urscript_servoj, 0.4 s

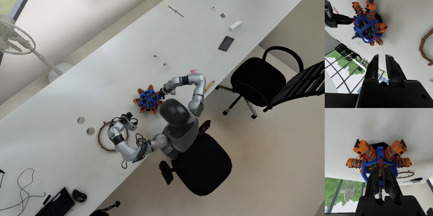R joints -78 -71 67 -18 -99 -50 -3, 279 -96 102, 27 39 -88, -81 59 2, 7. L joints -123 94 -110 6 32 -61 -8, 287 168 201, 35 -54 -76, 5 83 -56, 15. Camera -76 196 1235, 23 -20 -95, -68 -74 -1
servoj([-1.3698, -1.2333, 1.1680, -0.3108, -1.7273, -0.8670, -0.0473]) # right
rq_move(234) # right
servoj([-2.1526, 1.6427, -1.9159, 0.0976, 0.5503, -1.0734, -0.1359]) # left
rq_move(209) # left

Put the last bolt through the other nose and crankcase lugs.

servoj([-1.4117, -1.2325, 1.2779, -0.2948, -1.7240, -0.7888, -0.0413]) # right
rq_move(255) # right
